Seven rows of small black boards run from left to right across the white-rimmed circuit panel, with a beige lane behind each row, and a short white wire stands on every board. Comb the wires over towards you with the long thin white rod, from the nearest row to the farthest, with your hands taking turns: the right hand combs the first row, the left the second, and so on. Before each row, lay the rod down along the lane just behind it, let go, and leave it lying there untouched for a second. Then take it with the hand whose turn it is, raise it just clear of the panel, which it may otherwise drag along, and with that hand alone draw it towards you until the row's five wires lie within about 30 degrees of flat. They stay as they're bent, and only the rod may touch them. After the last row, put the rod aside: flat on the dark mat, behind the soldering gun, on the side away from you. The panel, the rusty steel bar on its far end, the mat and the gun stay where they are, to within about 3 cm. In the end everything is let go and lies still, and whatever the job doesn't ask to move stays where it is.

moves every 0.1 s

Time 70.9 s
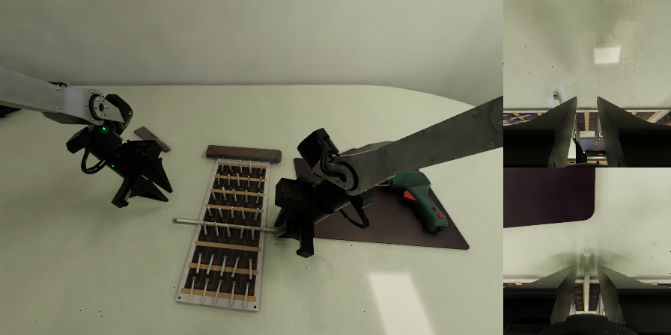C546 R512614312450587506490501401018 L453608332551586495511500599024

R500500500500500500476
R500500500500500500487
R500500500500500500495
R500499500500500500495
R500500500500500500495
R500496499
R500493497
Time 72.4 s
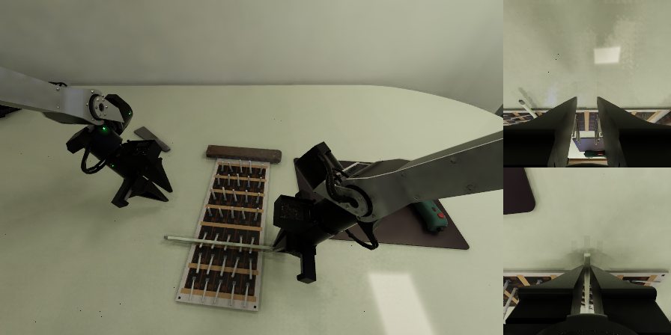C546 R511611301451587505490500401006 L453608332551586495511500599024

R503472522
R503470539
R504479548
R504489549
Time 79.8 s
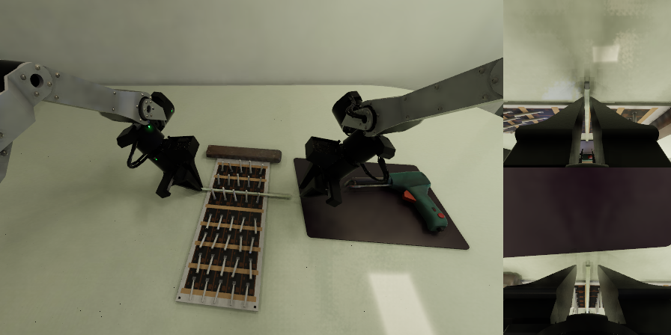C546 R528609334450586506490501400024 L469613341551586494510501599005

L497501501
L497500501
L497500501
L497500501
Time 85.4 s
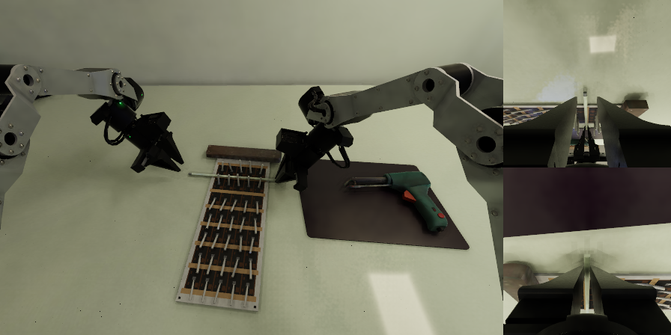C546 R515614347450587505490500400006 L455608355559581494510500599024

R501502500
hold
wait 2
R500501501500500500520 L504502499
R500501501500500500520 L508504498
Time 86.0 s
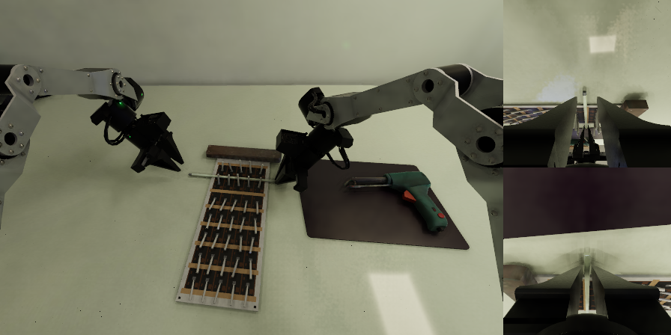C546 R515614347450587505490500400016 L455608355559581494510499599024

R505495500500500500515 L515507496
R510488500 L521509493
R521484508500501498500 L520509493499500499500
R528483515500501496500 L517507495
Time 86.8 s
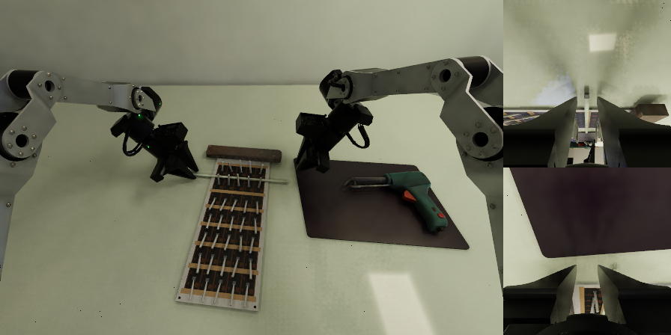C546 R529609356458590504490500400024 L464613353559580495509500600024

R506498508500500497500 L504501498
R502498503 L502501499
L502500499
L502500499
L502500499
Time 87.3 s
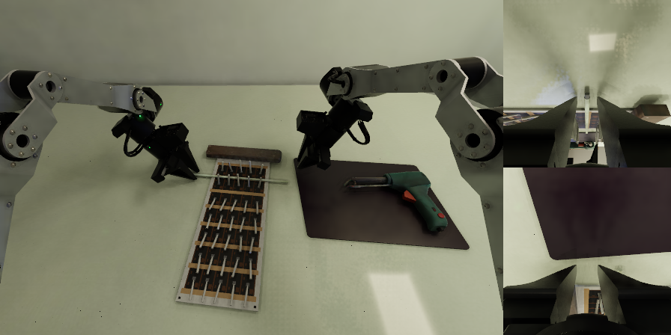C546 R530609357459591504490501400024 L465614353559580495509500600024

hold
hold
hold
hold
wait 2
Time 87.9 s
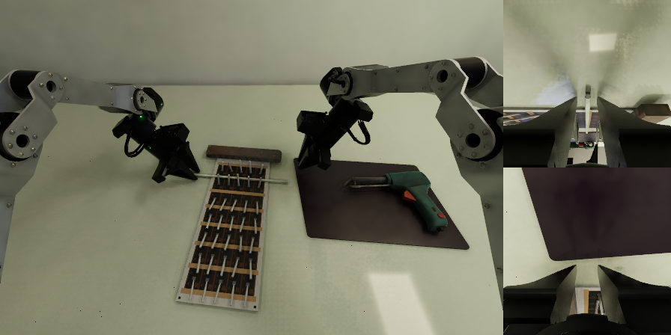C546 R530609357459591504490500400024 L465614352559580494509500600024

L500500500500500500476
L500500500500500500476
L500500500500500500488
L500500500500500500495
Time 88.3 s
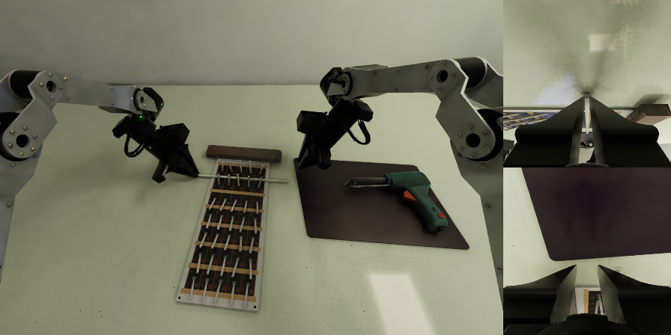C546 R530609357459591504490500400024 L465614352559580494509500600005

L500500500500500500495
L500500500500500500495
L500497499
L499493498
L499494492
L498495486500501500495
L497499480
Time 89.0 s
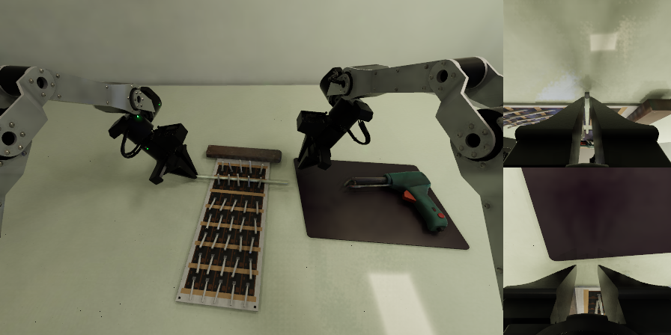C546 R530609357459591504490500400024 L465612349559580494509500600005

L497500477499502500495
L497500478
L497500480
L499489493
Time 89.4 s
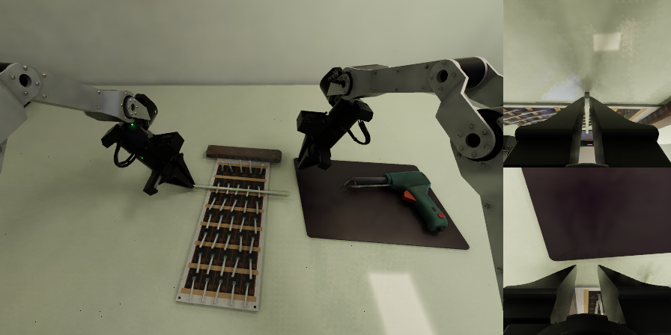C546 R530609357459591504490500400024 L464612342559580492510502599005

L500478504
L503471524
L504469540
L506479550503500500495
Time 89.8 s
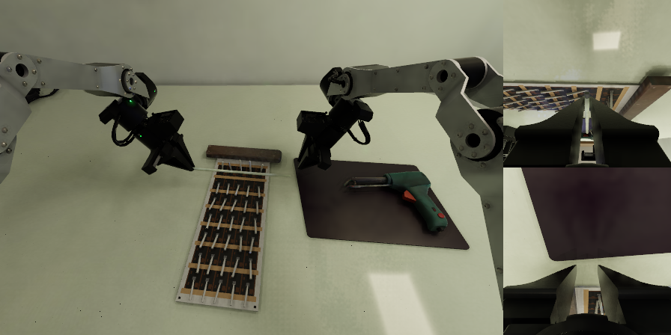C546 R530609357459591504490500400024 L465602350559580493510502599006

L506491551
L505505542
L504513535
L502523522
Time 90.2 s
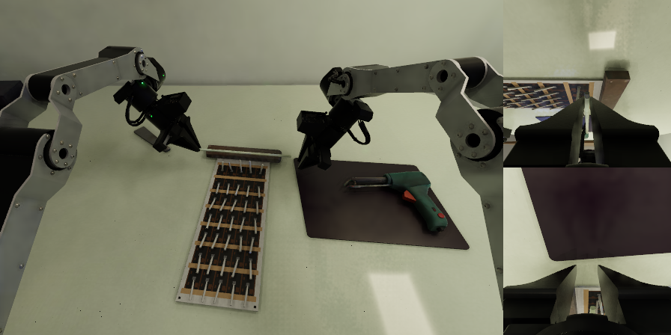C546 R530609357459591504490500400024 L467602364559580494511500599006

L501530511
L500529501
L500525497
L500518496
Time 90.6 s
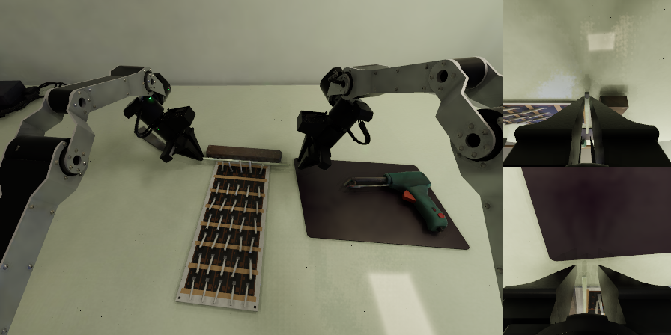C546 R530609357459591504490500400024 L467612365559580493511500599006

L500511497
L500505499
hold
hold
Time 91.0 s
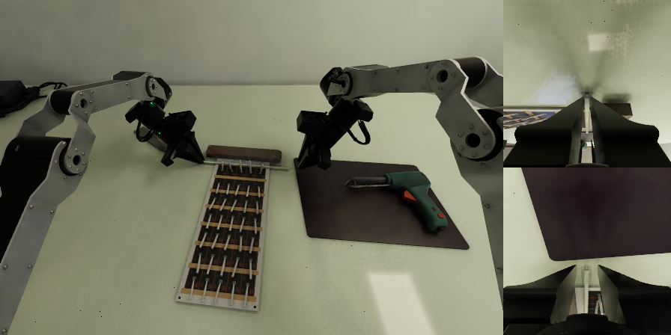C546 R530609357459591504490500400024 L467614365559580493511501599006

hold
R495502501500500500495 L499500500500500500515
R491504501500500500495 L499500500500500500515
R484507501 L494494500500500500512
R478511501 L490488501
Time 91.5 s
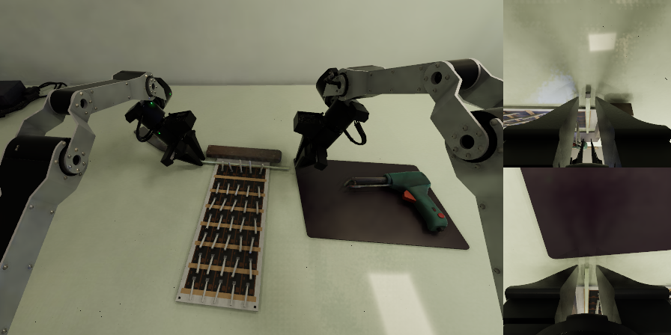C546 R527610357459591504490500400020 L467613364559580492511502599019

R479511502 L479477497
R484509502 L469469495
R488507502 L465469491
R490505502 L468473488
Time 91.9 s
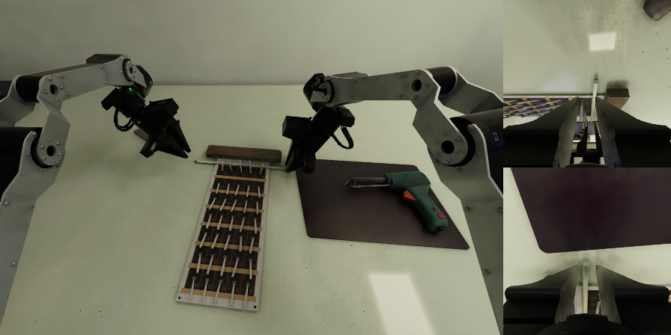C546 R522613357459591504491500400020 L458603362560580493511500599019

R492504502 L477482488
R493504501 L484487491
R495503501 L491493496
R496502501 L494497498
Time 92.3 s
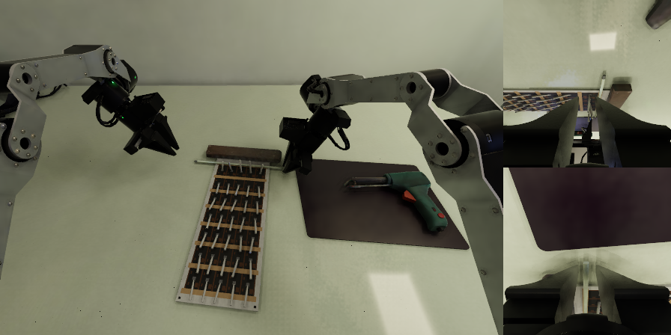C546 R521614358459591504491500400020 L453599359560580493511501599019

R497501500 L496500500
R497501500 L496500500
R497501500 L496500500
R497501501 L496500500
R498501500 L497500500
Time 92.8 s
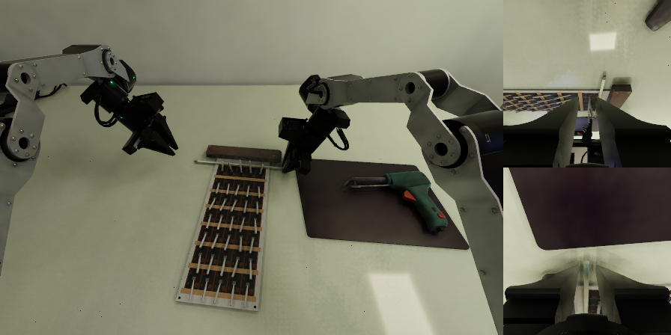C546 R520614358459591504491500400020 L453599359560580493511500599019

hold
hold
hold
hold
R500500500500501500480
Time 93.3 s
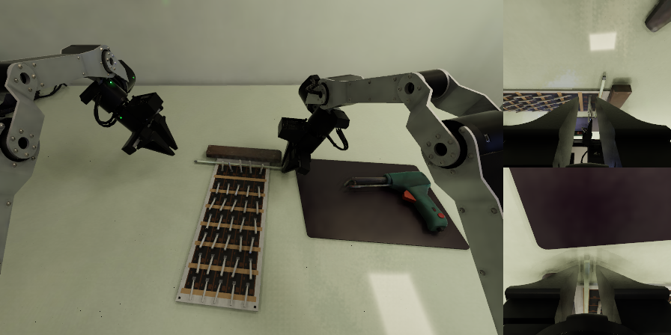C546 R520614358459591505490501400014 L453599359560580493511501599019

R500500500500501500480
R500499500500500500492
R500500499500500500495
R500500499500500500495
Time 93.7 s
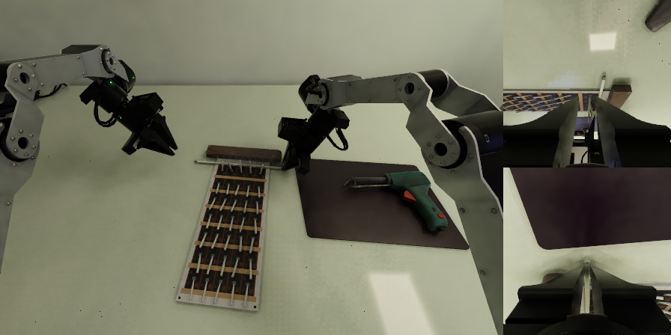C546 R520614358459591505490501401006 L453599359560580493511501599019

R500500499500500500495
R500497498
R500494497
R499494491
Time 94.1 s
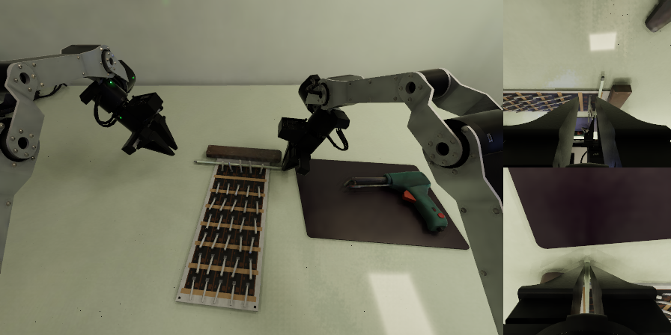C546 R520613357459591505490501401006 L452599359560580493511501599019

R498495485
R497498479
R498500476500501500495
R498500475
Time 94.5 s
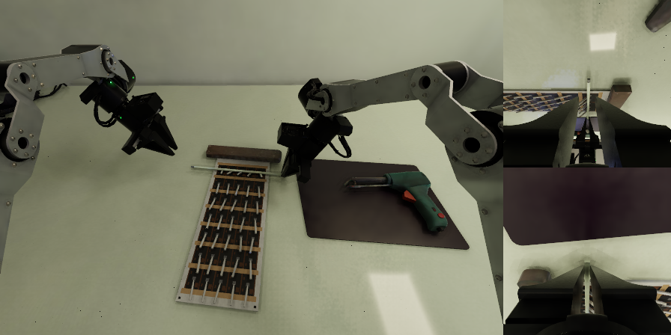C546 R519613350459591505489501401006 L452599359560580493511501599019

R498501475
R504490486
R511478496
R528465505
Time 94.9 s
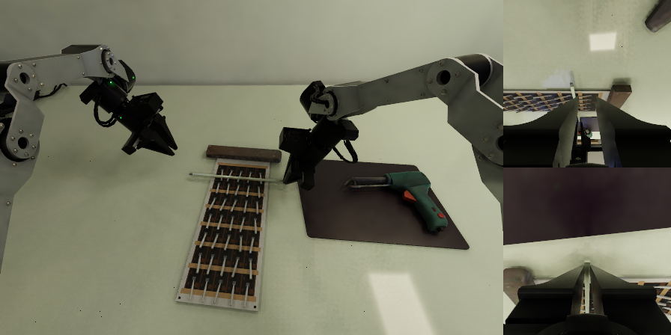C546 R521609344460592503490499401006 L452599359560580493511501599019

R543458511
R559470515
R565484515501500501495
R569495514
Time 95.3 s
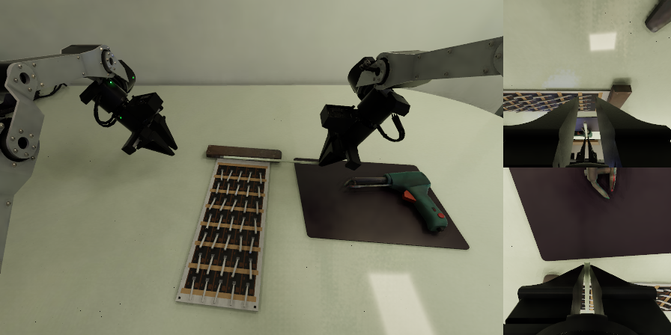C546 R543599349460591504491501400006 L452599359560580493511501599019

R569498513
R568498514500500500495
R568497514
R569497515
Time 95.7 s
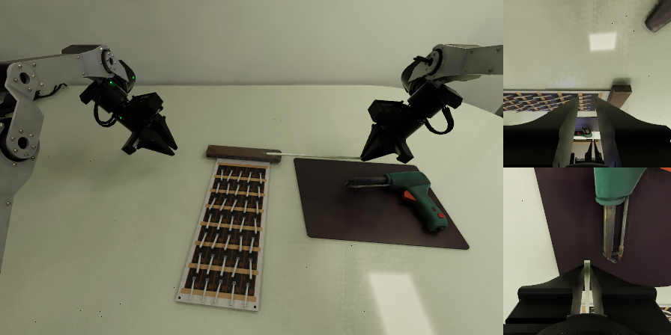C546 R569599353460592503492500400006 L452599359560580493511501599019

R570497515
R564499514
R558501513
R538517509
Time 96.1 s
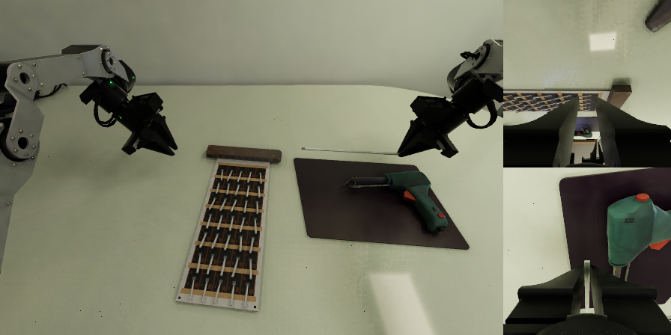C546 R592600357460591503491500400006 L452599359560580493511501599019

R522532507
R508534503
R502531499
R501520499
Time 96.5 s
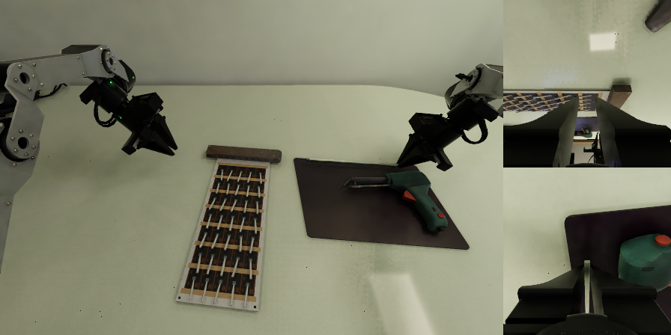C546 R595612358460591504491500400006 L452599359560580493511501599019

R502513499
R502505500
R502502500
hold
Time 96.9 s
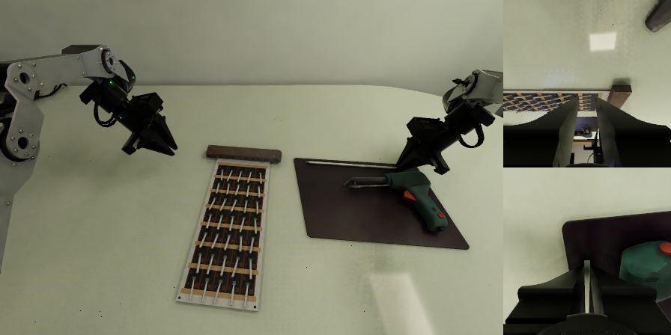C546 R595614358460591504491500400006 L452599359560580493511501599019

hold
hold
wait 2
R501500501500499500514
R501500501500499500513
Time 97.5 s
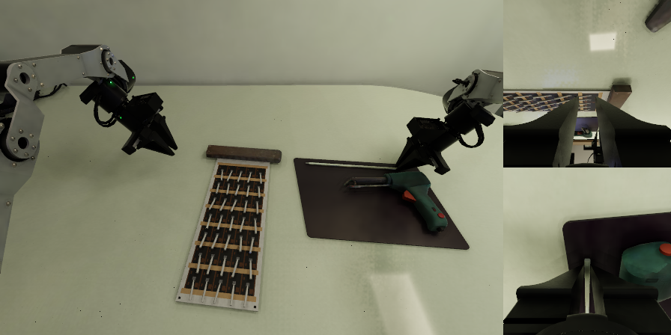C546 R595614358460591503492500400012 L452599359560580493511501599019

R502494500500500500510
R503486500
R506471499504500500500
R507459498507500499500
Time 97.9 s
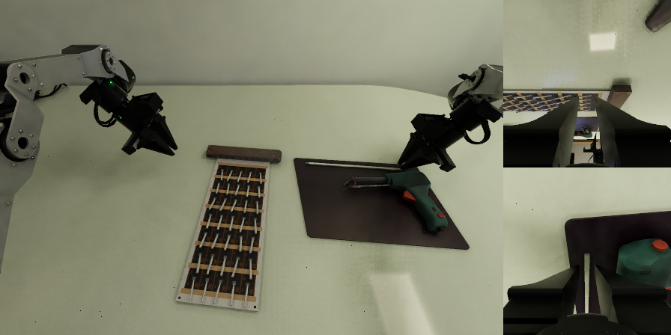C546 R597609358460591506492503400017 L452599359560580493511501599019

R505455495512500499500
R502461491515500499500
R500475489513500500500
R499484489511500500500
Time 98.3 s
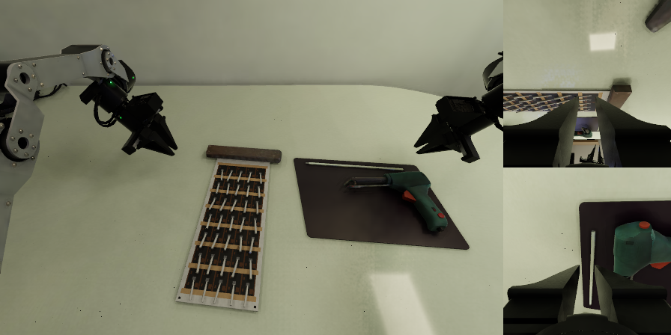C546 R599595356462589524492522403017 L452599359560580493511501599019

R498493493506500500500
R497498495
R498499499
hold
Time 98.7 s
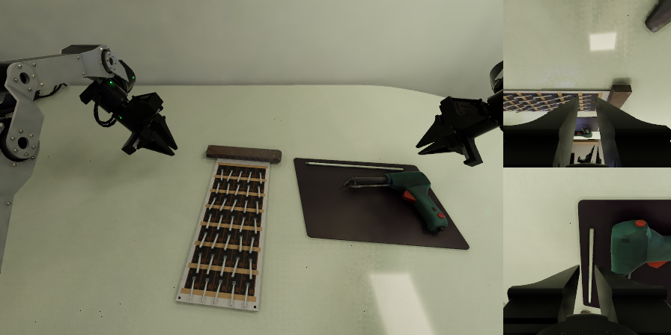C546 R599594355462589526492525404017 L452599359560580493511501599019

R499498500
R499498500
hold
hold
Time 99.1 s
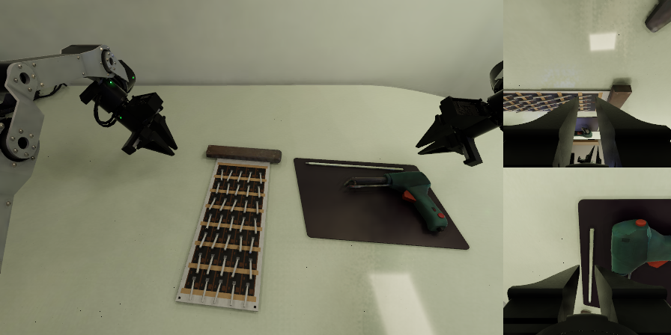C546 R598594355462589526492525404017 L452599359560580493511501599019

hold
hold
hold
hold
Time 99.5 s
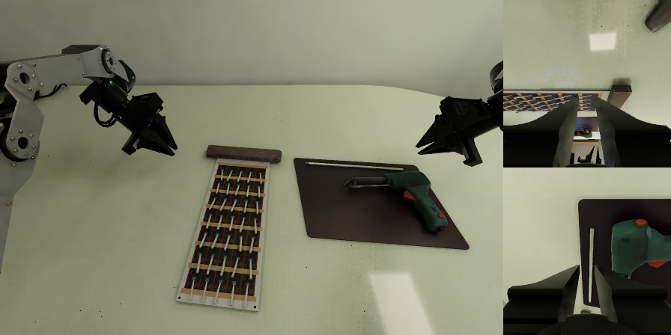C546 R598594355462588526492525404017 L452599359560580493511501599019

hold
hold
hold
hold
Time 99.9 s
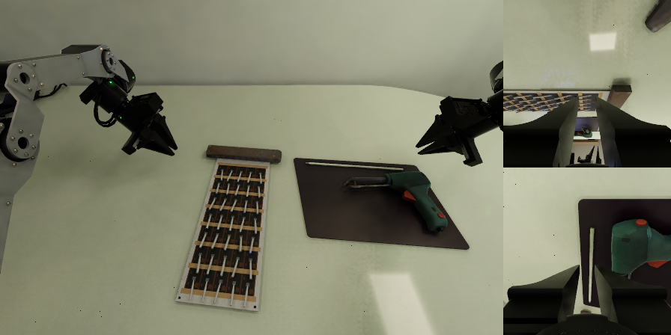C546 R598594355462588526492525404017 L452599359560580493511501599019

done
